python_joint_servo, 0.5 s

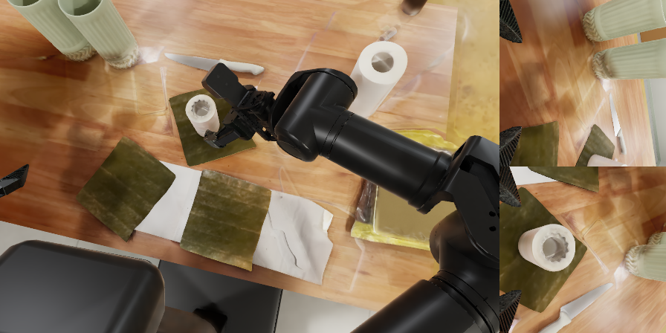R joints 86 -137 -79 -111 -85 39 0, 456 13 143, 24 59 -77, 93 -36 1, 95. L joints 47 16 61 -138 22 40 -58, 267 450 150, 76 -29 -59, -36 -93 -1, 95. Camera 184 -157 853, 22 9 -97, 22 -97 -4
right.servo_j([1.494, -2.385, -1.383, -1.943, -1.480, 0.686, 0.005])
right.gripper.move(0.095)
left.servo_j([0.817, 0.286, 1.069, -2.414, 0.385, 0.706, -1.016])
left.gripper.move(0.095)

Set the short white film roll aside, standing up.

right.servo_j([1.539, -2.437, -1.388, -1.897, -1.494, 0.666, -0.040])
right.gripper.move(0.094)
